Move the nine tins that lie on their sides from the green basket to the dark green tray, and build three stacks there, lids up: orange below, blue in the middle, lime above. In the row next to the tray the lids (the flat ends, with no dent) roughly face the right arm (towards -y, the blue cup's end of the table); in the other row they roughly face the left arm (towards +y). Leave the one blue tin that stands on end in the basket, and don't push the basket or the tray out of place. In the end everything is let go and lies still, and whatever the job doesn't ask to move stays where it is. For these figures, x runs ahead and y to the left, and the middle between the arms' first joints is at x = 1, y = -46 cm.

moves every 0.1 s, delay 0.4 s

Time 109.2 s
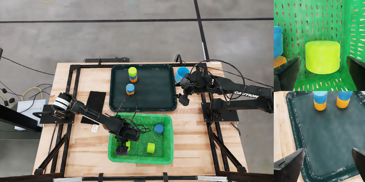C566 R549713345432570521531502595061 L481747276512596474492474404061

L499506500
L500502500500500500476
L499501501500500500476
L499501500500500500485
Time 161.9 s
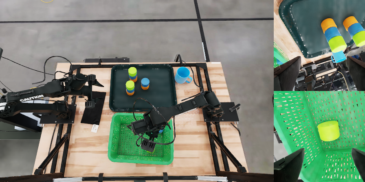C566 R515727277499595469531529590061 L449713345568569523501468595061

hold
hold
hold
R500505497
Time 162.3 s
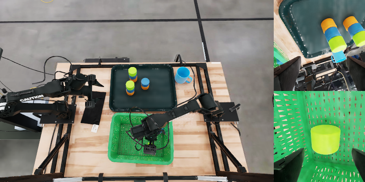C566 R516740276503595468516531594061 L449713345568569523501468595061

R500511495
R500515495
R500515495
R500515495
R500510497
R500510497
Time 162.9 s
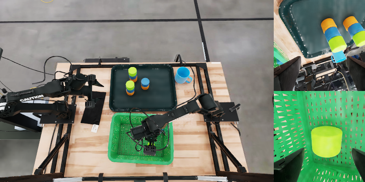C566 R515742274503595468516531594061 L449713345568569523501468595061

R499512496
R500512496
R501510497
R501508497
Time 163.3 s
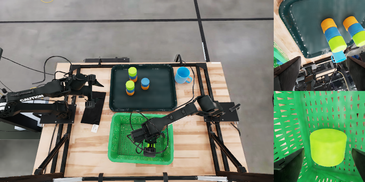C566 R515747273503595468516531594061 L449713345568569523501468595061

R500506498
R500506499
R500503500501499499476
R500502500501500499476
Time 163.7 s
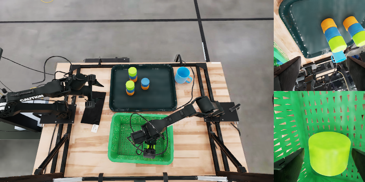C566 R515751271503595468516531594061 L449713345568569523501468595061

R500500500500500500485
R500501500500500500488
R500501501500500500488
R501500500500500500488
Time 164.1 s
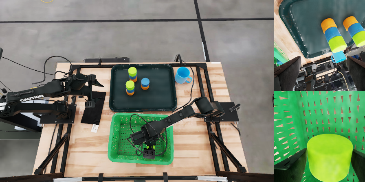C566 R515752271504595468516531594052 L449713345568569523501468595061

R500495503
R500489503
R500485505
R501484504
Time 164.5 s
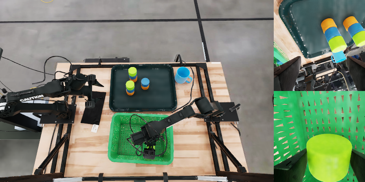C566 R515753271503595468516531594051 L449713345568569523501468595061

R501485505
R501486504
R500486505
R500485504
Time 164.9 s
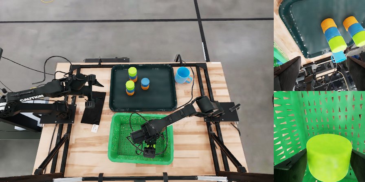C566 R515749272504595469516530594051 L449713345568569523501468595061

R500485504
R501487504
R501487504
R500486504
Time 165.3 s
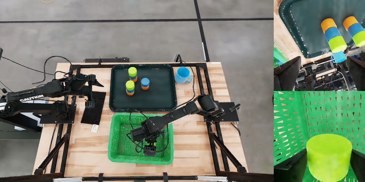C566 R516743274504595469516530594051 L449713345568569523501468595061

R500484504
R500486503
R501487502
R501486502
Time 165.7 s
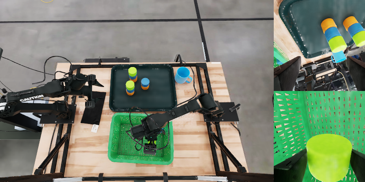C566 R516738276504595469516530594051 L449713345568569523501468595061

R500485503
R500487502
R499487501
R500485500
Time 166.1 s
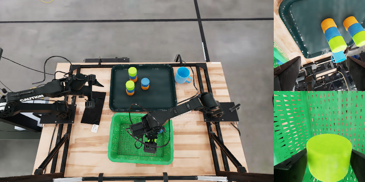C566 R516732277504595469516531594051 L449713345568569523501468595061

R500484499
R501487499
R500494500
hold
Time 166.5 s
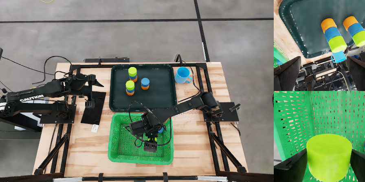C566 R516727278503595468516531594051 L449713345568569523501468595061

hold
hold
hold
R497500506500501501490
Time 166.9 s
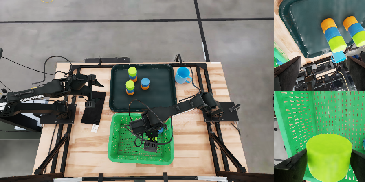C566 R515723277503595468516531594051 L449713345568569523501468595061

R490499525502503506490
R482497550504506511490
R477496574508509516490
R481494592511511518490
R489493604514513519490
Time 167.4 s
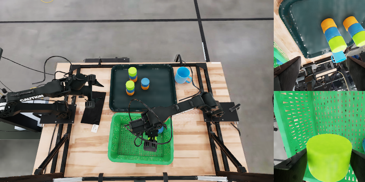C566 R515723279502595468517531594051 L449713345568569523501468595061

R500492610516514518490
R512493607518515516490
R522493598518515513490
R527493581517513510490
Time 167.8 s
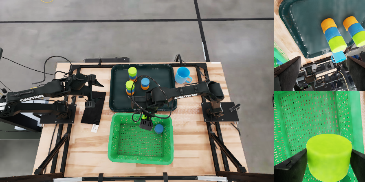C566 R507721304482596477521526594051 L449713345568569523501468595061

R526495561514510506490
R517496535509506503490
R507498514504503501490
R501499502
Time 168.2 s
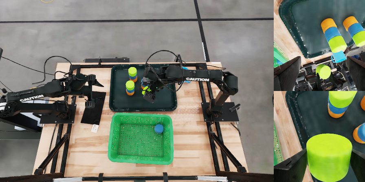C566 R512718351457590509537509592051 L449713345568569523501468595061

hold
hold
hold
hold
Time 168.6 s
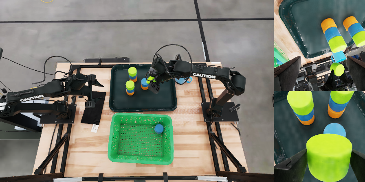C566 R517717363454586521543501590051 L449713345568569523501468595061

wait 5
R496501504503500508490
R493502509507500515490
R491504512509500518490
R491504511509500518490
R492505511509500518490
R492504511509500519490
R492506510509500519490
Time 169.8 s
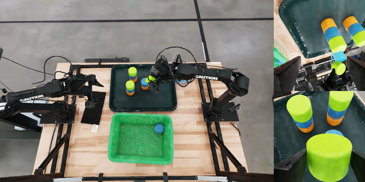C566 R516718365443578526544501590051 L449713345568569523501468595061

R493507509509499518490
R494508508509499518490
R494509508509500518490
R496511506509500518490
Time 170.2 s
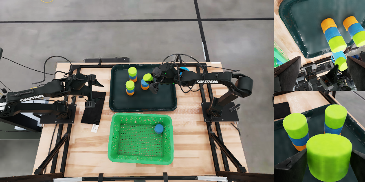C566 R512720370426557535543502590051 L449713345568569523501468595061

R496510504509500519490
R498512502506500513490
R499513501504500508490
R499511500502499503490
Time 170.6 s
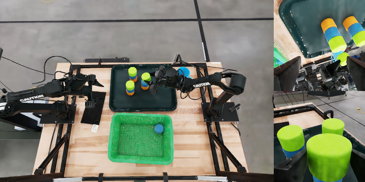C566 R510723373414532540543502590051 L449713345568569523501468595061

R500511501
R500508501
R500507500
R500503500500500500514
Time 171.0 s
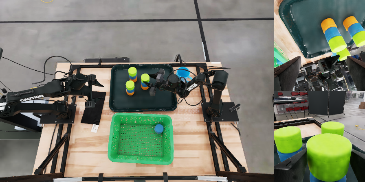C566 R509728374410514542542502591051 L449713345568569523501468595061

R500501500500500500512
R500501500500500500509
hold
hold
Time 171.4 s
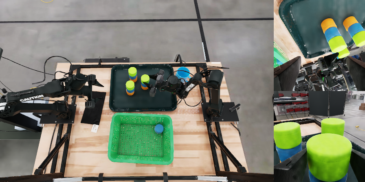C566 R509731374410514541542502591051 L449713345568569523501468595061

hold
R502494499
R503489499
R503485499
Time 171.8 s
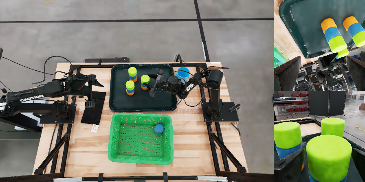C566 R509731374410513541542502591061 L449713345568569523501468595061

R503486499
R504486498
R506487497
R507488497
R507488497
